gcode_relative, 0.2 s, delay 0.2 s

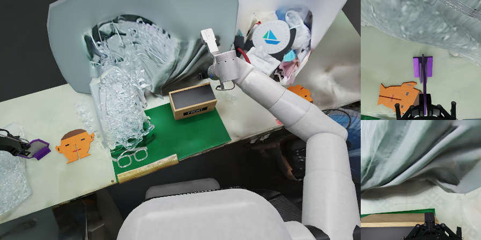R 579 -155 141, 50 7 -86, 14 -99 0, 0. L 393 579 100, 12 -17 -98, 83 56 0, 4. Camera 119 20 844, 37 -5 -93, -15 -99 0

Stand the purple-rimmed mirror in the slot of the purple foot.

T2 G91 G1 X0.0 Y0.0 Z0.0 A0.0 B0.0 C0.6 S16.0
